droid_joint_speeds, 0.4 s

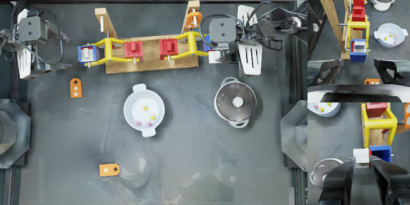R joints -45 -11 26 25 56 -58, 198 -161 184, -3 47 -88, 100 5 0, 23. L joints 61 -22 43 134 -53 -102, 200 221 184, 6 -68 -73, -99 -10 2, 59. Camera -2 -9 857, 12 1 -99, 1 -100 -1

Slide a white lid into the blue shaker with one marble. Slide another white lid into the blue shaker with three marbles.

[-0.01, 0.01, -0.01, 0.00, 0.00, -0.02, 1.00, 0.00, 0.01, -0.01, 0.01, -0.02, 0.00, 0.00]
